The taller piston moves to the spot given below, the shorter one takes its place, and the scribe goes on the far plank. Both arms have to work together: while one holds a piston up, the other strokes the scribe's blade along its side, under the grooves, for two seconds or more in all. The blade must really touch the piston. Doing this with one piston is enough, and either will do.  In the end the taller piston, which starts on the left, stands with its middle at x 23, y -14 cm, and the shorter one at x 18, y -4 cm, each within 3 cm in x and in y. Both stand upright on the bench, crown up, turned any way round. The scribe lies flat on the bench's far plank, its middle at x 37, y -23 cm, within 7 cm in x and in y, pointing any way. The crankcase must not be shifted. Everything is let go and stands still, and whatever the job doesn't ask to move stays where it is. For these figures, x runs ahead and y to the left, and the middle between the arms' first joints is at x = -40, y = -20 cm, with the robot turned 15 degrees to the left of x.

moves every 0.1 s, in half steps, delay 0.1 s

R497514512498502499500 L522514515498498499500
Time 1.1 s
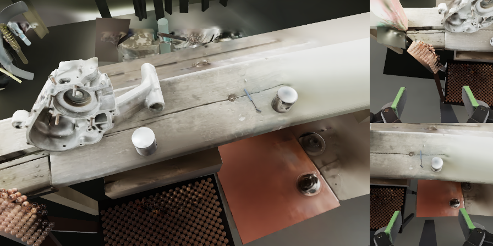C563 R593586313484587547594499534091e630544167 L400582244480586547594503534090e471543109

R496530524494504498500 L544528531494498498500
R494554547490506498500 L579550556492494494500
R490572565488510497500 L606564578490492492500
R489586580484512496500 L624576594490490492500
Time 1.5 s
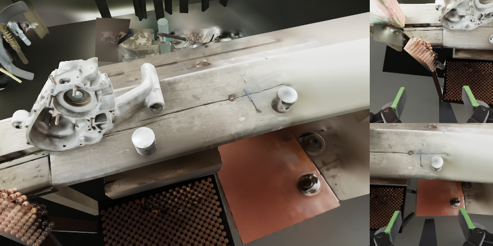C563 R592591316485588545594500534091e629540171 L406587247480588544594504535090e470541111

R490594589483512495500 L628580600489490491500
R490596593481514494500 L629582601489490489500
R490592598481514494500 L629582603489488489500
R489590601481514494500 L630578605490488487500
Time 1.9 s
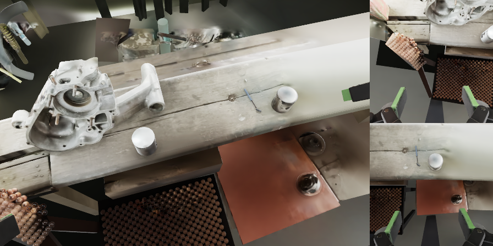C563 R590605326488591538596500529091e624528186 L425599259480591537592504539090e468533120

R487590605481514494500 L633576609488488487500
R485590604480514496500 L636576610488490487500
R483592605480514496500 L638576613486490486500
R481594605480514496500 L637578615486488486500
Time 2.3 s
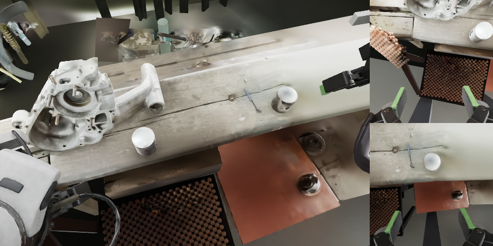C563 R590619337492595530597500524091e618518209 L443611271482593531590504542090e466524136

R478594606482514497500 L632578615486488486500
R477596599482514497500 L624582618488488487500
R477598592484514498500 L619584620487488488500
R479592578487510499500 L600592621497492492500
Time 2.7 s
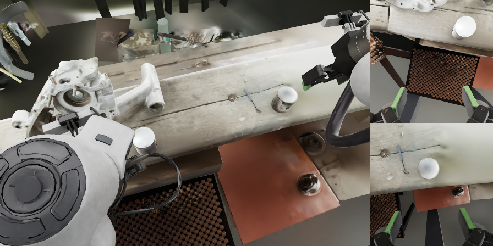C563 R589633349497598521598499518091e610516232 L463623284485596523589503546090e462518158

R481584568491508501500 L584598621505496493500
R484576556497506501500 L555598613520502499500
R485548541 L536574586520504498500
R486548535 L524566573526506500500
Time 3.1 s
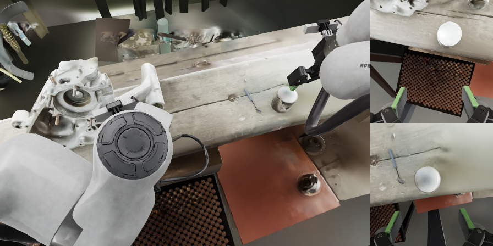C563 R587647356498599517599499515091e605519248 L472637297482595526588504546090e452518182

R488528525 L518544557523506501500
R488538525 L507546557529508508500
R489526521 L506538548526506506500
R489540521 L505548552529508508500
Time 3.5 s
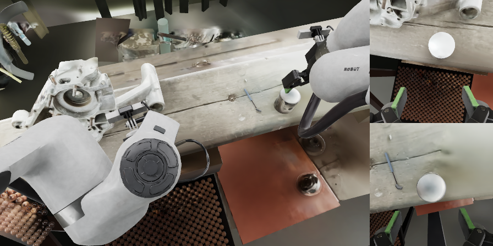C563 R587653359499599517599499515091e603521254 L473647304480591537590502543090e445521194

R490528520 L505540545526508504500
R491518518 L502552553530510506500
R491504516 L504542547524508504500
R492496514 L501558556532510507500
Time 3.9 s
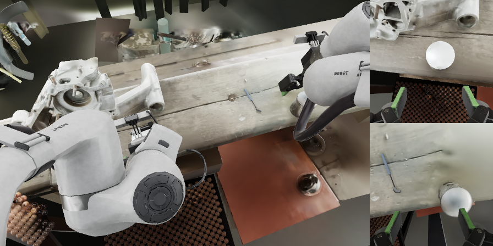C563 R587658360499599517599499514091e602523258 L471654309477584549592502538090e442525202

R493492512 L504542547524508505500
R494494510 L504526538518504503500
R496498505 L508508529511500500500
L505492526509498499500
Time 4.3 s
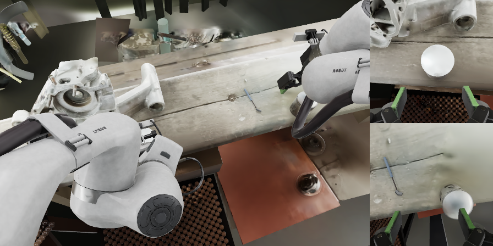C563 R586657361498598518599500513091e602523259 L471662313478579557594501534090e441529209

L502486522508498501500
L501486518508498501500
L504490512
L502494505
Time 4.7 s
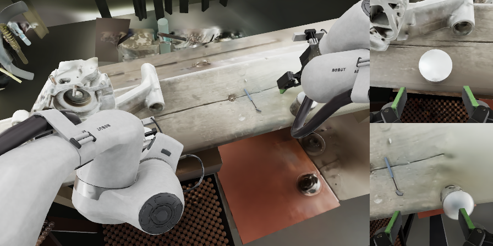C563 R585657361498598517599500514091e602523259 L471661315478577559594500535090e441530211

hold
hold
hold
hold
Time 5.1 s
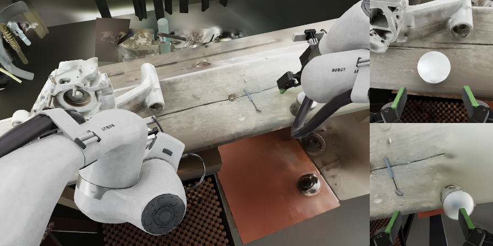C563 R585657361498598517599500514091e602523259 L472661316477577560594500535090e441530211

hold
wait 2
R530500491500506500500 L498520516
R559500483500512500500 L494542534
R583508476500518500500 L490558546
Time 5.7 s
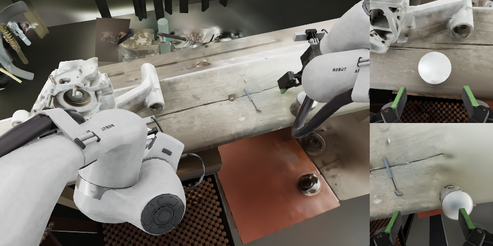C563 R587657361498598517599500513091e602523259 L471661316477576561594500535090e441531211

R595516468500520500500 L491572553
R574530472500516500500 L491578553
R546542478500508500500 L494576552
R520554489 L493568549
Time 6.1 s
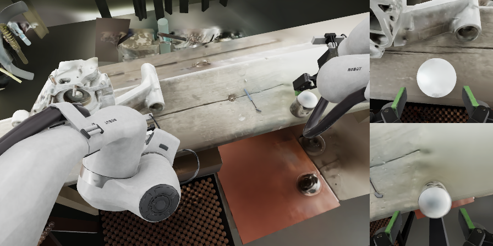C563 R599660360499599517600500504091e604524260 L468668322476576561594501535090e439536218

R506564496 L493560545
R502568501 L497544533
R498568504 L502528522
R499562508 L505516513
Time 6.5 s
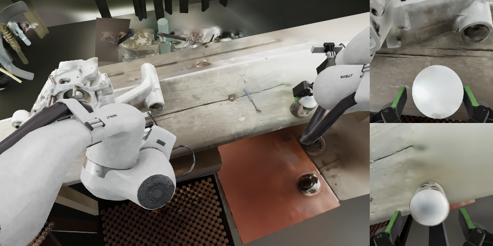C563 R601669359500599517600500503091e604526265 L466676327477576560594501535090e437543224

R499556513 L507508509
R499536513 L506506507
R499520508 L505506504
R500508506 L503508503
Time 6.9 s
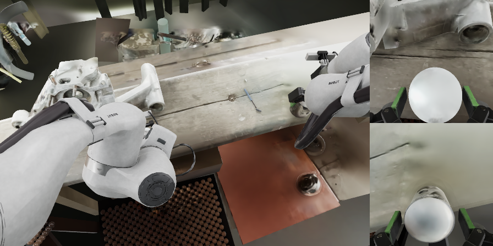C563 R601677360500599517600500503091e603530271 L467676328477576560594500535090e437544225

R498500504 L499508502
L499506502
hold
hold
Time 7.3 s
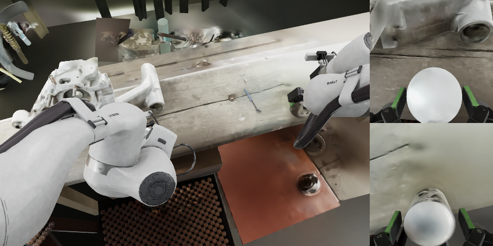C563 R601677360500599517600500503091e603531272 L467677328477577560594500535090e437545226

hold
hold
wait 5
R500500500500500500460 L501498498500500500460
R500500500500500500460 L501498498500500500460
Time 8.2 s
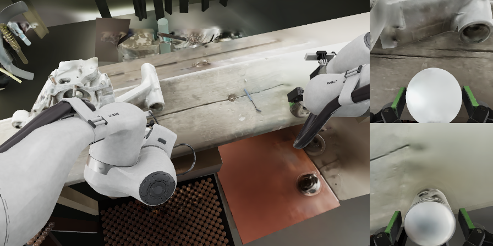C563 R601677360500599517600500503089e603531272 L467677329477577560594500535088e436545226

R500500500500500500460 L501498498500500500460
R500500500500500500460 L499498497500500500460
R500490500500500500460 L500490494500500500460
R500480500500500500460 L503480488500500500460
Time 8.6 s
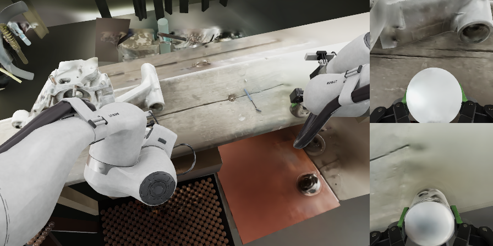C563 R601677361500599517600500503068e603531272 L467677329477577560594500535070e437545226

R494452498500500500460 L503460477500500500460
R488424497 L501440466
R441414485 L473416450
R400416470498498499490 L442398437
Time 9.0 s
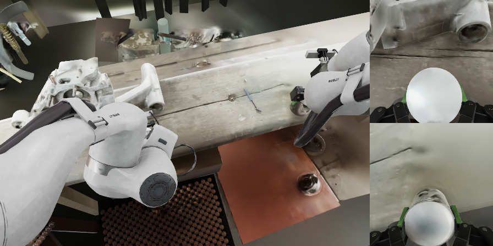C563 R600674361499598518600500504068e602530270 L468675328477576561594500535070e437543224

R357438454 L406390424
R334460441496498498490 L380388418
R330476435 L369390414
R336484437497500497490 L370392412
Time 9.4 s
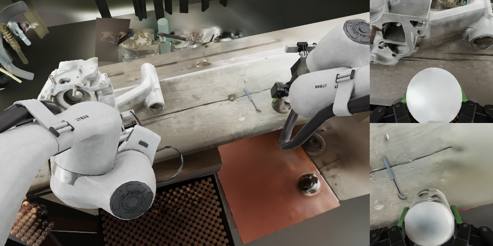C563 R578666358497598518600502507068e598526263 L456663321478576561593499536070e436533213

R338486442 L373392413
R338484447498500495490 L380392414
R337484455 L417418434
R334486462 L454444453
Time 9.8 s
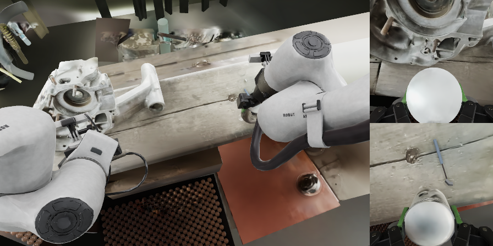C563 R551666349496598518600502509068e590526260 L437650312477577560593499537070e436524199

R332490468499502493490 L487468469
R331496469499500493490 L504484480
R330498471500500494490 L505488487
R329500473500500494490 L503488493
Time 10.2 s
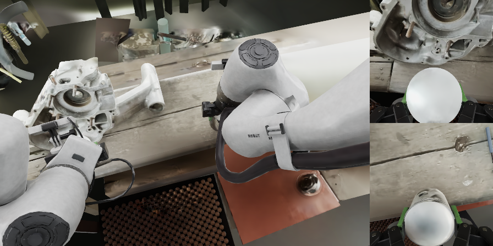C563 R524664341495598517599503511068e582528259 L433646308477576560593500536070e437521193

R330502478501502492490 L500488496
R330504482501502492490 L496490498
R343510492503502493490 L496494498
R357514502503502493490
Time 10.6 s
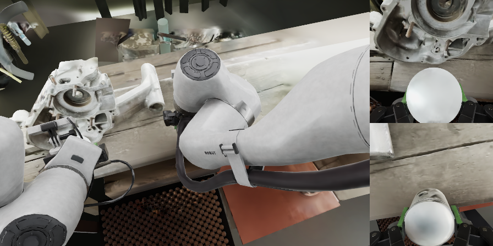C563 R498664334494599515599504513068e572534259 L434645307477577560594500535070e438521191

R377522510504502491490
R390526515504504491490 L502504501
R423532520504504491490 L501504503
R449534520506504492490 L501502503
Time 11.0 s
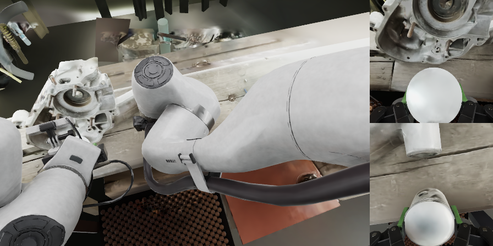C563 R479667333494599515599504515068e562542262 L433644307477577560594500535070e438520191

R475536518506504492490
R491534516506504492490
R498528514505504493490
R499524513505504493490
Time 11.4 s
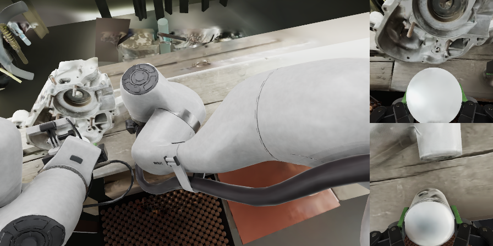C563 R474674333495599514599503515068e558548264 L434644307477577560594500535070e438520191

R499516513507504494490
R497512514506504496490
R497506514508504497490
R499504513506504496490
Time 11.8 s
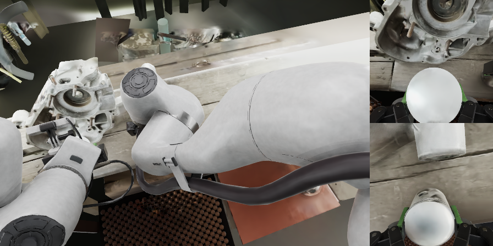C563 R474677333496599514599502515068e557550265 L434644307477577560594500535070e438520191

R499504513506504496490
R499504513506504496490
R499504513506504496490
R499504513506504496490
R500504511506504496490
R501504507504502495490
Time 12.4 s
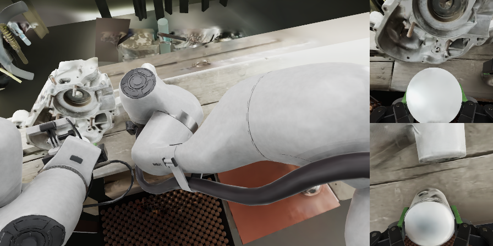C563 R474677334496599515599502514068e556550265 L434644307477577560594500535070e438521191

R503504503
R504504502
R504504500
R504504500
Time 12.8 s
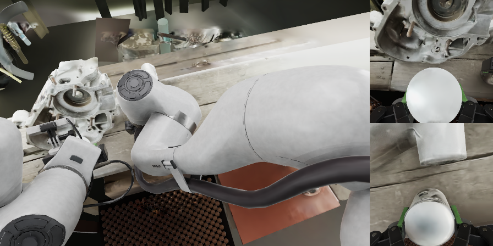C563 R473677335498598517599500513068e555551264 L434645307477577560594500535070e438521191

R506502500
R506502500
R506504500
R506504500
R504504500
R504502500500500500524
R504502500500500500524
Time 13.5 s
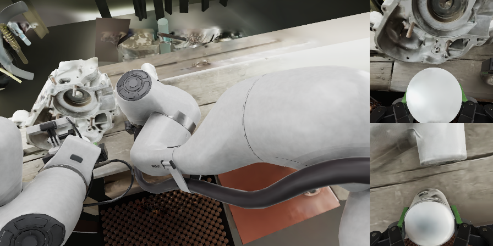C563 R473677335498598517599500513068e555551264 L434645307477577560594500535070e438521191

R505472493499500508524
R499438487497500518515
R495398476498500527506
R495370465494498534500
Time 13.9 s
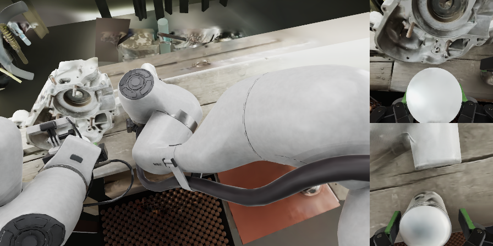C563 R475676337497598518599501512091e556550265 L434645307477577560594500535070e438521191

R522364468493494534500
R547368474492492531500
R596402503492488519500
R633434524493486508500
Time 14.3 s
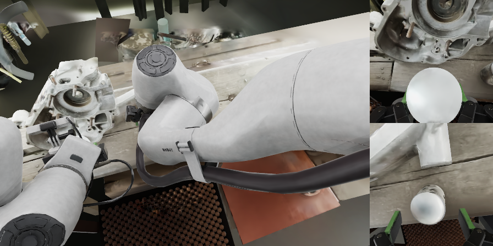C563 R477661337486598515598513512091e565541264 L434645307477577560594500535070e438521191

R655458540493484501500
R662470543491482496500
R660472542491482496500
R654470542491480496500
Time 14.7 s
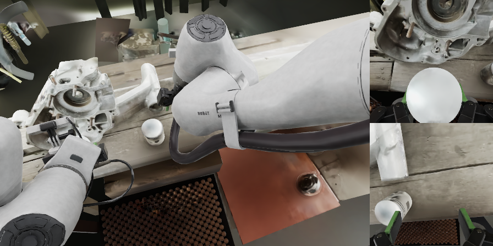C563 R500658348488599511598510517091e576535265 L434645307477577560594500535070e438521191

R649468542491480496500
R647466543492480494500
R645466547492480494500
R645468551492482494500
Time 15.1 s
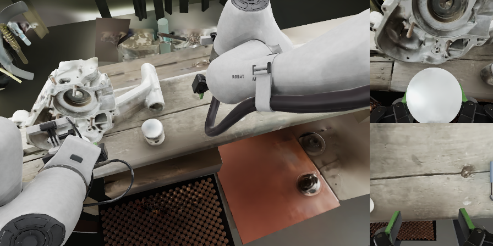C563 R526657358493600506597505523091e584533268 L434645307477577560594500535070e438521191

R636474554493482495500
R628480557495482496500
R607496550495482496500
R591512548495482496500
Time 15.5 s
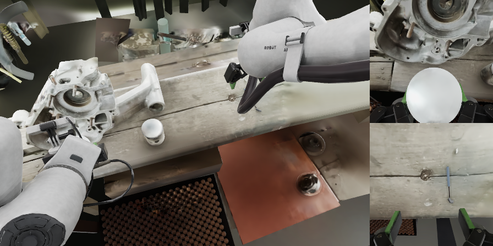C563 R550657367499600501596501529091e590533271 L434645307477577560594500535070e438521191

R551514534499486497500
R517506522500490500500
R493496512501492503500
R482486508503492503500
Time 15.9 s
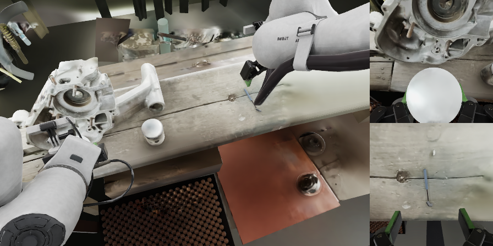C563 R561660371501600499595499532091e592535275 L434645307477577560594500535070e438521191

R482482506503492503500
R483482504503492503500
R485484500501494503500
R490488498
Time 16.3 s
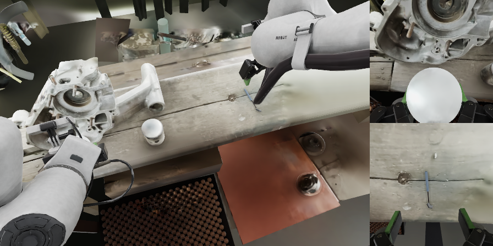C563 R559660373501600499594499535091e592535275 L434645307477577560594500535070e438521191

R495490496
R500492496
R502494494
R504496495
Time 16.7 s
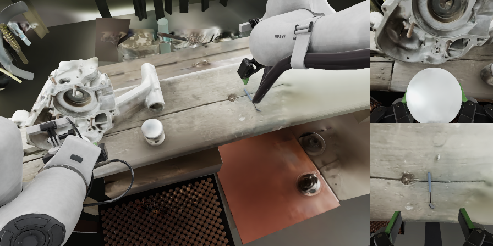C563 R558658373501600500593500536091e592535275 L434645307477577560594500535070e438521191

R504498495
R503502497
R502502496
R502502496
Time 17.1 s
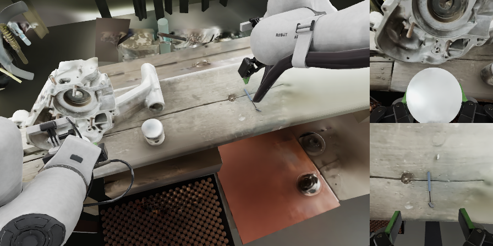C563 R558658373500600500593500536091e592535275 L434645307477577560594500535070e438521191

R500502496
R500502496
hold
hold
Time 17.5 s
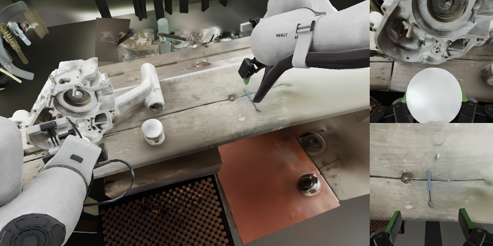C563 R558658372500600499593500536091e592535275 L434645307477577560594500535070e438521191

hold
hold
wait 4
R499528502502500501460
R498556504502500501460
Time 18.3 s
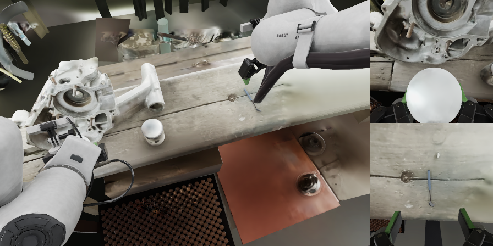C563 R559658372500600499593500536089e592535275 L434645307477577560594500535070e438521191

R497584503502500501460
R495602507502498501460
R494610510502498501460
R494610515502498501466
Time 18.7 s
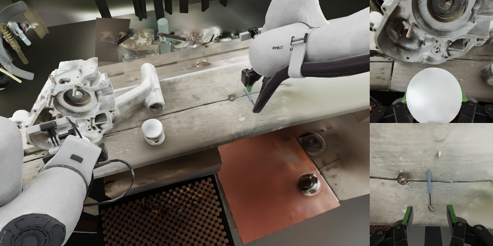C563 R559667371500600499593500536054e591537277 L434645307477577560594500535070e438521191

R494590515502498501476
R493570517502498501485
R492552519502500501494
R492540520
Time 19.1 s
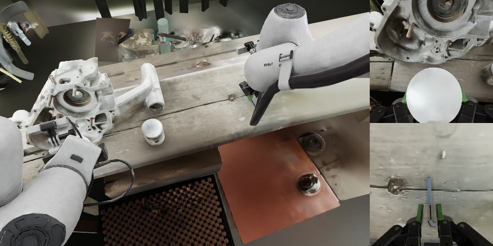C563 R559679370500600499593500537024e590542282 L434645307477577560594500535070e438521191

R491532522
R491530522
R491524522
R491520522
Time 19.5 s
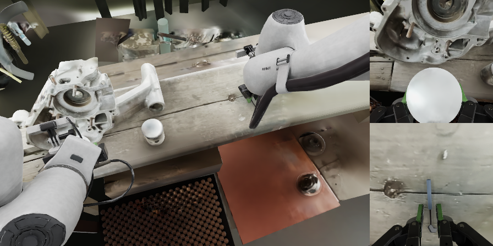C563 R559683370500600499593500537024e589544283 L434645307477577560594500535070e438521191

R491516522
R492514520
R492514519
R495512513
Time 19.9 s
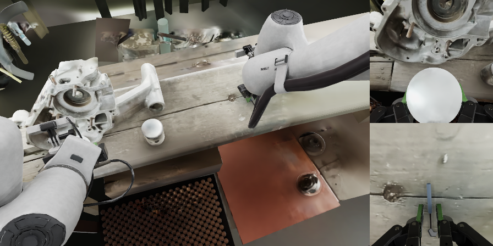C563 R559684371500600500593500537024e589545284 L434645307477577560594500535070e438521191

R497506507
hold
hold
hold
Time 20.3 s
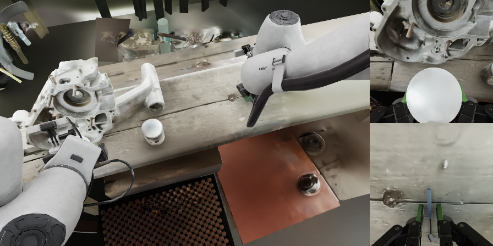C563 R558685372500600500593500537024e589546285 L434645307477577560594500535070e438521191

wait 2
R500500500500500500476
R500500500500500500476
R501500498500500500480
R502500496500500500490
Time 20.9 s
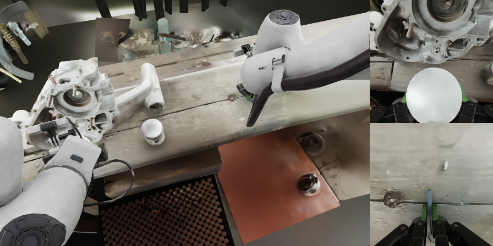C563 R558685373500600500593500537008e589546285 L434645307477577560594500535070e438521191

R503496497500500500494
R503492497500500500494
R503484497500500500494
R504476495
R500456494497504503494
R497436492495506507494
